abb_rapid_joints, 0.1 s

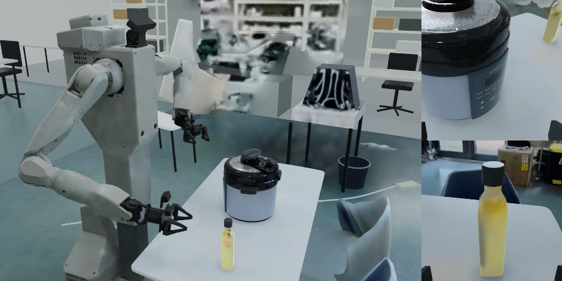R joints 24 -40 -2 101 -37 7 7, 527 -402 177, 97 22 -13, 22 -97 -1, 83. L joints -14 81 -42 -141 46 -8 -30, 337 161 283, 80 -52 -31, -55 -84 0, 80. Torso joints -213. Base. Camera 1121 -1588 984, -36 87 -34, 92 39 0
T_ROB_R: MoveAbsJ [23.9,-39.6,-2.2,100.8,-37.4,6.7,7.4], vmax, fine, tool0;
T_ROB_R: g_MoveTo 83.5;
T_ROB_L: MoveAbsJ [-14.5,81.0,-42.4,-140.7,45.6,-8.4,-29.7], vmax, fine, tool0;
T_ROB_L: g_MoveTo 79.5;
Set_torso [-213.4];
Set_base [0.0,0.0,0.0];

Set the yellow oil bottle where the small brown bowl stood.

Stop;
